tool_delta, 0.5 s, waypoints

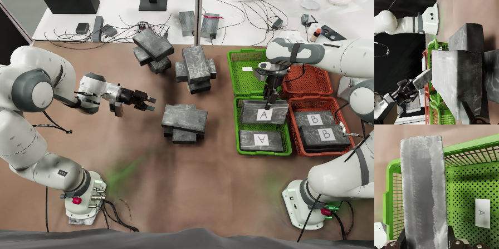R 388 920 556, -14 81 -58, 3 58 81, 49. L -172 897 547, 95 22 -23, -21 98 5, 80. Camera 1095, -1 90 44, 100 1 0

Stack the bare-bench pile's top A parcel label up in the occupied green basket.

R494539555499500499460 L512561532521500500499
